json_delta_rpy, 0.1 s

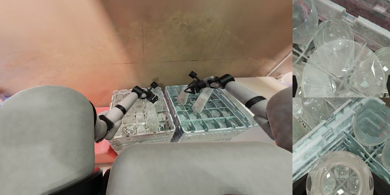R 605 -264 945, 42 56 -72, 79 -61 -1, 58. L 616 -9 855, 44 -55 -71, -78 -62 -1, 89. Base. Camera 64 61 1410, 70 -1 -71, -2 -100 0

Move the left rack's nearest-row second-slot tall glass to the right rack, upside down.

{"right": {"position": {"x": -0.1, "y": 0.1, "z": -0.3}, "grip": 0.18}, "left": {"position": {"x": 0.6, "y": -1.2, "z": -2.9}, "grip": 1.00}}
